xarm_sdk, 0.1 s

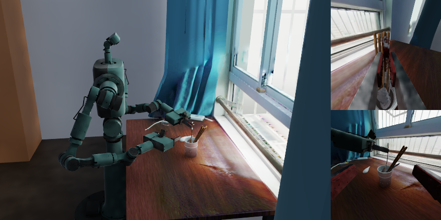R 331 -287 192, 79 61 -1, 61 -79 0, 86. L 461 -189 204, 60 -76 -26, -79 -61 -1, 8. Camera 83 -1767 889, 13 93 -34, 99 -14 0
right.set_servo_cartesian([330.9, -287.3, 192.3, 144.4, -89.6, 73.3])
right.set_gripper_position(850)
left.set_servo_cartesian([460.6, -188.7, 203.6, -177.4, -75.1, -54.7])
left.set_gripper_position(75)

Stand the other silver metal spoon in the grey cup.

right.set_servo_cartesian([330.9, -287.4, 192.2, 147.2, -89.5, 70.4])
left.set_servo_cartesian([455.9, -182.8, 191.7, -179.4, -77.6, -52.7])
left.set_gripper_position(0)
